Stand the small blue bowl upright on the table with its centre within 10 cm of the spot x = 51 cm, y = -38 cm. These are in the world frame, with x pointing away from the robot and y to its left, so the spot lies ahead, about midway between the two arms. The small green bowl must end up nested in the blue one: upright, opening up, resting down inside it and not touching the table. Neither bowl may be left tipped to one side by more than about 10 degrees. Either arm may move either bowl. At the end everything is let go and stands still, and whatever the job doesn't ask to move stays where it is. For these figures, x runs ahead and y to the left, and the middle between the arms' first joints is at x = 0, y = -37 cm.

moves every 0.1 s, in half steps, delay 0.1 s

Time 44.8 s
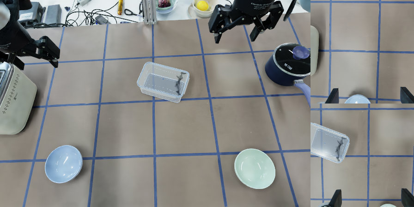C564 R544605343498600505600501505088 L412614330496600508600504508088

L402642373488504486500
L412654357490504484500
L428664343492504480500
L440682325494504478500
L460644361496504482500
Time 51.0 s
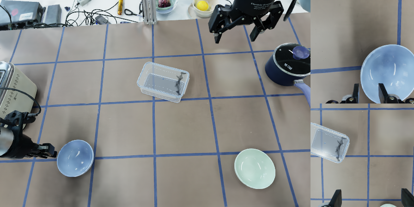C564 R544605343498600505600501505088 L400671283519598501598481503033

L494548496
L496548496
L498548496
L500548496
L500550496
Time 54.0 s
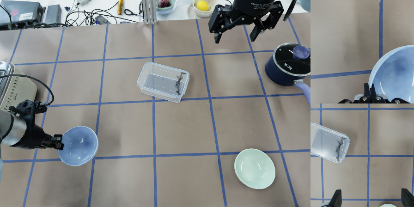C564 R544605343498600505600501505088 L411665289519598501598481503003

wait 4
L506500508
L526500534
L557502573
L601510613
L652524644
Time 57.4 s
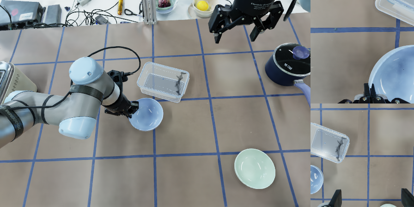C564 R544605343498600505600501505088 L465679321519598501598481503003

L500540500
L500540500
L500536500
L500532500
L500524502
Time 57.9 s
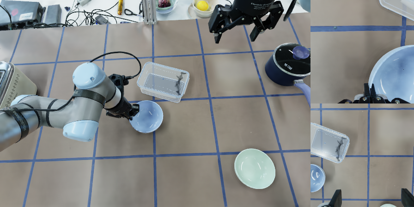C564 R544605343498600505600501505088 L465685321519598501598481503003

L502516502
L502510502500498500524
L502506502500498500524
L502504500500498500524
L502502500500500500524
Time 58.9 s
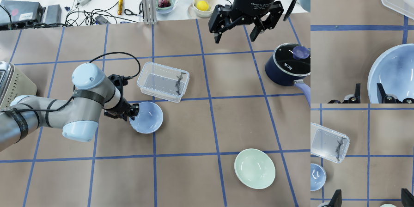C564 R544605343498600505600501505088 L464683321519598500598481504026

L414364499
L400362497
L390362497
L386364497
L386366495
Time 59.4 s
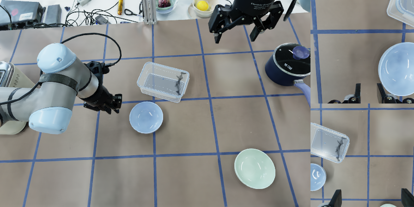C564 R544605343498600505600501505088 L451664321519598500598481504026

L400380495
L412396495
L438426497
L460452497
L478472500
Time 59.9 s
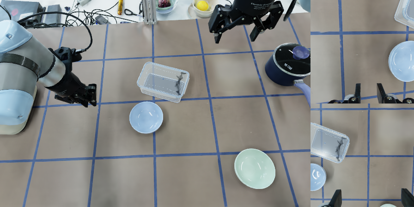C564 R544605343498600505600501505088 L437648320519598500598481504026

L490484500
L496490500
L498492500
L500494500
L500496502
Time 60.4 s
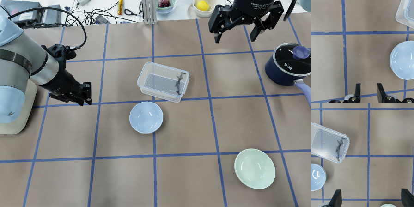C564 R544605343498600505600501505088 L435645320519598501598481504026

hold
hold
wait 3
R510504496
R538516484
R578536465496500502500
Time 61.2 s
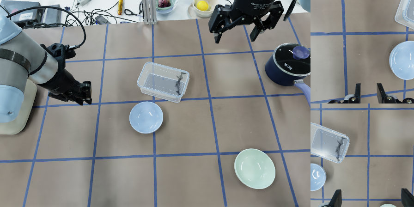C564 R544606343498600505600501505088 L435645320519598501598481504026

R621560438494500502500
R659586406492500504500
R686612372492500506500
R647594390494500506500
R650612366494500508500
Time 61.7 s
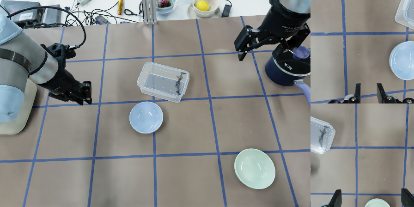C564 R563616333497600502600503505088 L435645320519598501598481504026

R644632342494500508500
R612610369494500508500
R606632343496502510500
R592648327496502512500
R580670309498502512500
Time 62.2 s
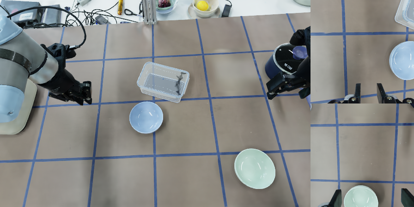C564 R582631314493600499600507505088 L435645320519598501598481504026

R556638347498502510500
R536644350500502510500
R518642360502502510500
R506642368504502510500
R497628384504500510500
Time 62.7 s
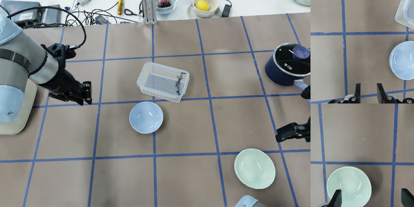C564 R592656288487599498599513504088 L435645320519598501598481504026

R493602414504500508500
R493568444
R494540468
R496520484
R498510494
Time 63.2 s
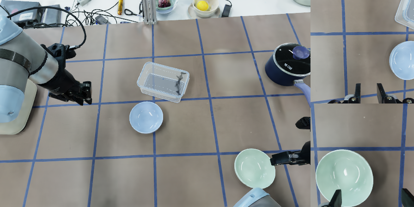C564 R592669275483599499599517504088 L435645320519598501598481504026

R498504498
hold
hold
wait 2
R502508500500500500491
R504518498500500500491
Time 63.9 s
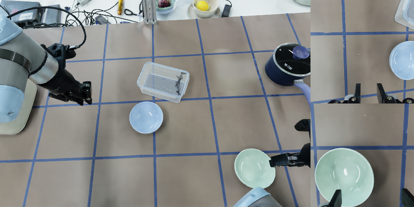C564 R591671275483599500599517504088 L435645320519598501598481504026

R504528498500500500482
R504536496498500500482
R502540496498500500480
R502542494498500500481
R502544494498500500480
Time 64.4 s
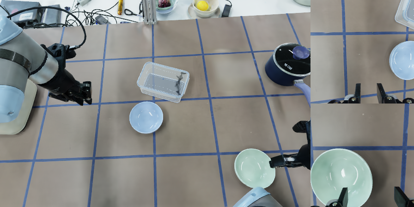C564 R592674275484599500599516504070 L435645320519598501598481504026

R500544494498500500482
R500544496500500500481
R498544496500500500482
R498544496500500500484
R498544496498500502485
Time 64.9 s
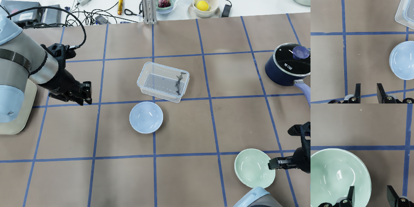C564 R592681274484599500599516504047 L435645320519598501598481504026

R496540496498500502493
R496536498498500502494
R496526498500500500463
R496518498500500500464
R498510498500502500464
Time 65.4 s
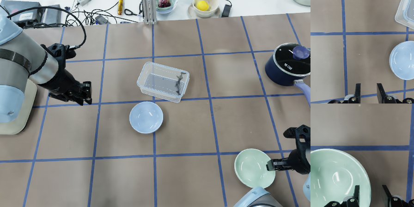C564 R592686274484599499599516504036 L435645320519598501598481504026

R498506498
R498502498498500500479
R500502498498500500495
R500484498
R498464498
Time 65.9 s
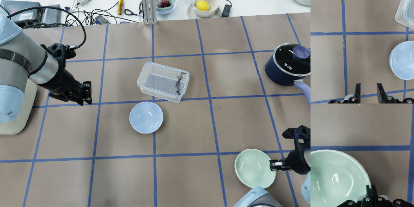C564 R591687274484599500599516503002 L435645320519598501598481504026

R488432506
R480404514
R460390525
R442386533
R438398535
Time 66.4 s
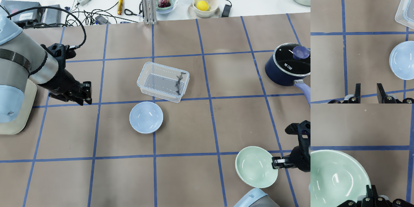C564 R589677275484599498599516503002 L435645320519598501598481504026

R438412533
R454438523
R470460516
R484476508
R492486504
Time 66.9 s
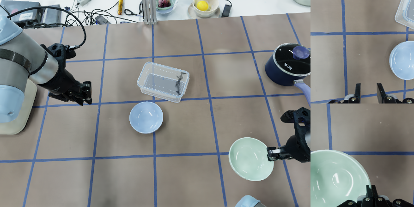C564 R581666279484599498599516503002 L435645320519598501598481504026

R498492504
R500494502
R500496502
hold
hold
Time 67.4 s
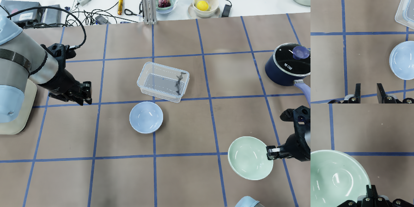C564 R580665279484599499599516503002 L435645320519598501598481504026

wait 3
R498498506
R490492522
R475482550
R455474581
R427468615500500498498
R390468645
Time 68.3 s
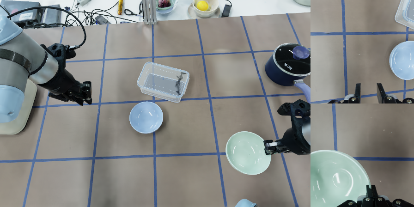C564 R578662285484599499599516503002 L435645320519598501598481504026

R348474666
R300486675
R330494636
R294508627
R263520611
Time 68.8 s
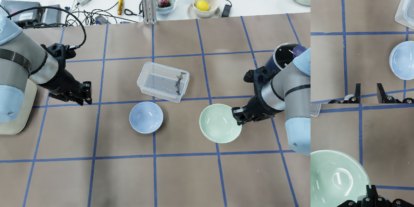C564 R556658308485599499599515503002 L435645320519598501598481504026

R305520584
R275532571
R259540553500500502498
R250548537
R302540521
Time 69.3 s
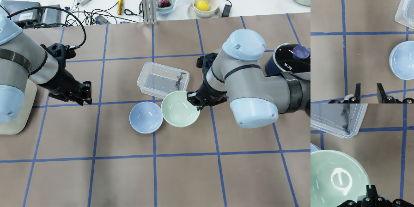C564 R524661321485599499599515503002 L435645320519598501598481504026

R324540508
R370532500
R412524497
R446516497
R470510498
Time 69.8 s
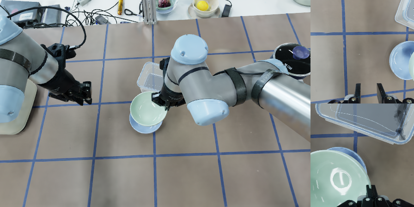C564 R500666323484599499599516504002 L435645320519598501598481504026

R486508500
R494506500
R498504500
R500504500
hold
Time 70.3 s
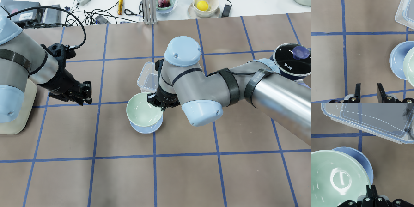C564 R496667323484599499599516504002 L435645320519598501598481504026

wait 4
R500510500
R500522500500500502498
R500534498
R500542496
R498546496
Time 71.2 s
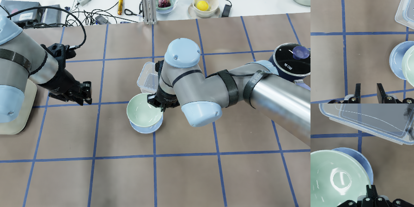C564 R496669323484599499599516503002 L435645320519598501598481504026

R498548496
R498550496
R498550496
R498548496
R498548496
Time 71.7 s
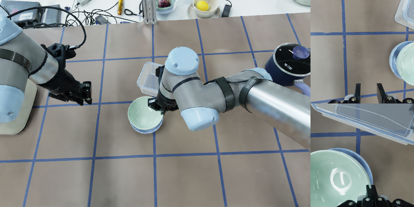C564 R496676323483599499599517504002 L435645320519598501598481504026

R498542496
R498538496
R498526496
R500518496
R500510496500500502524
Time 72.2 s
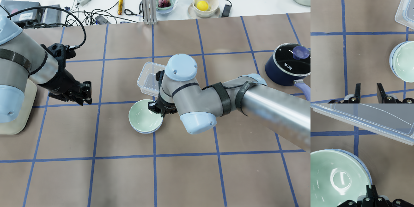C564 R496682322483599499599517504002 L435645320519598501598481504026

R500504498500500502524
R500502498500500502524
R500502498500500500524
R504476498500500500510
R508452498
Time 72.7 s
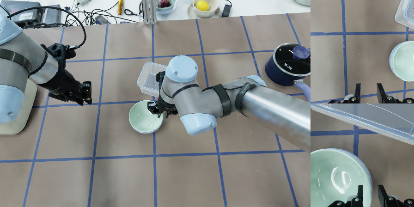C564 R496683322483598499598517504026 L435645320519598501598481504026

R524410500
R536372504
R552348505
R564336505
R554370503
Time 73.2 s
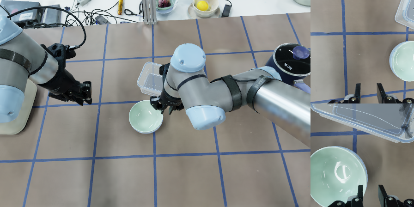C564 R500670322483599499598517503026 L435645320519598501598481504026

R550386503
R544400501
R532426502
R522448502
R512468502
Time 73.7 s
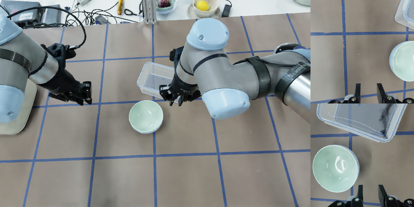C564 R507654322483599499598517503026 L435645320519598501598481504026

R506480502
R502486500
R502490500
R500496500
hold
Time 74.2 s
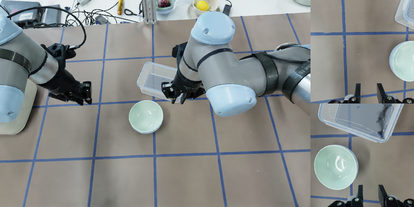C564 R509651322483599499598517503026 L435645320519598501598481504026

hold
hold
hold
hold
hold
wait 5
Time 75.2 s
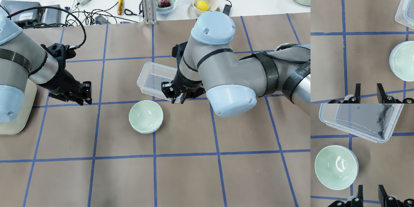C564 R509650323483598500598517504026 L435645320519598501598481504026

hold
hold
hold
hold
hold
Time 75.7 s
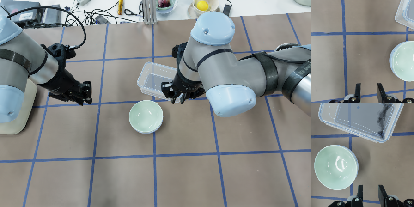C564 R509651322483599499598517503026 L435645320519598501598481504026

done
